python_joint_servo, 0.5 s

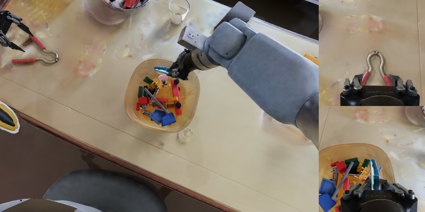R joints -128 -56 67 84 71 -12 -38, 529 -125 116, 5 42 -91, 99 -11 1, 20. L joints 138 42 -66 -56 -53 -21 63, 528 379 77, -3 -41 -91, -100 7 0, 63. Camera 205 -155 869, 26 4 -96, 24 -97 2
right.servo_j([-2.233, -0.975, 1.170, 1.463, 1.235, -0.202, -0.667])
right.gripper.move(0.020)
left.servo_j([2.410, 0.731, -1.151, -0.972, -0.918, -0.359, 1.096])
left.gripper.move(0.063)

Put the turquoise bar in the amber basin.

right.servo_j([-2.257, -1.038, 1.196, 1.412, 1.210, -0.206, -0.716])
right.gripper.move(0.007)
left.gripper.move(0.064)
